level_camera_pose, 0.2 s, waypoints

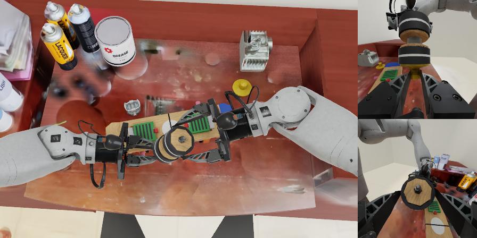R 4 736 244, -93 32 -19, -23 -10 97, 80. L -49 825 242, 98 21 0, 0 -1 -100, 22. Camera 972, 0 93 38, 100 0 0
R501684311407532481477490597080 L488706310598521500500499400022

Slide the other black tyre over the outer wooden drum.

L488706310598521500500499400000
